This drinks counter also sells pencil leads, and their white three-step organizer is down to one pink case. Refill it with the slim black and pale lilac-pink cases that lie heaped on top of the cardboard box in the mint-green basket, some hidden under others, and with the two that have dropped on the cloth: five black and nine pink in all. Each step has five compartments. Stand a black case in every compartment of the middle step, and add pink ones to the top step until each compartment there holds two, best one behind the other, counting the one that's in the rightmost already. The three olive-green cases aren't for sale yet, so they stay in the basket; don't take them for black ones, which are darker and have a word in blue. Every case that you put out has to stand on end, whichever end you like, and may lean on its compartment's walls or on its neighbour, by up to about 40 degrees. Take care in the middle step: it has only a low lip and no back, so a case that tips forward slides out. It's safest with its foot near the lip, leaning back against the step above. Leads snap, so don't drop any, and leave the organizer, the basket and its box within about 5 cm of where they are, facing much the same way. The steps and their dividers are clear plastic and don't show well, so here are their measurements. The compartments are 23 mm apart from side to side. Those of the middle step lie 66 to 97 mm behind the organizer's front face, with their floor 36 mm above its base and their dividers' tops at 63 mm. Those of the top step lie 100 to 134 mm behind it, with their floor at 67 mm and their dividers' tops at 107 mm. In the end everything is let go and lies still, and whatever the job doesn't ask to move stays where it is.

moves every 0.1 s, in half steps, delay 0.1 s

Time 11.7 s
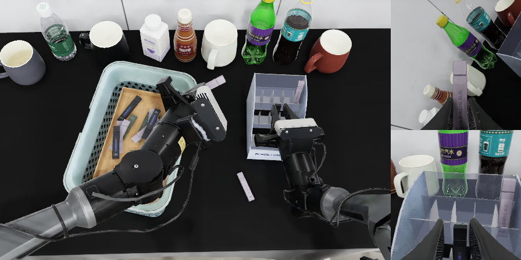C566 R551683347487519597599504513020 L508650338540536584550569447012

R453484443454468530500
R426504412441456527500
R418534388431452508500
R422556376426454494500
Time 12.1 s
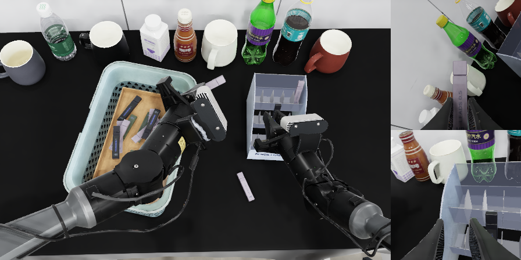C566 R543681338467538586594524525020 L508650338540536584550569447012

R440568377425460474522
R456572382426464464522
R483570403432478450511
R496568420439482441500
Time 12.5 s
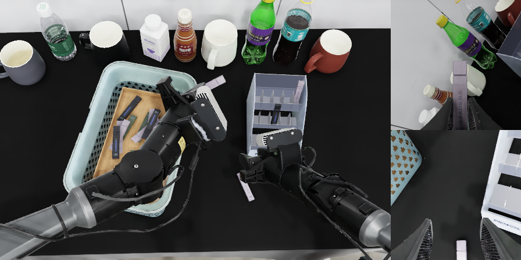C566 R533691319458573554590526536041 L508650338540536584550569447012

R507560446451490441500
R512550463459494444500
R511532479474498457500
R509520488482500469500
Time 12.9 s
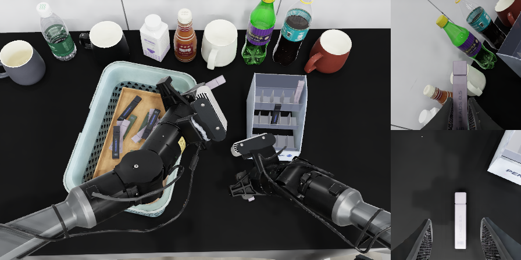C566 R533700311478593531592510537041 L508650338540536584550569447012

R506510494491502482500
R504504496494500492500
R502502496
R500500496
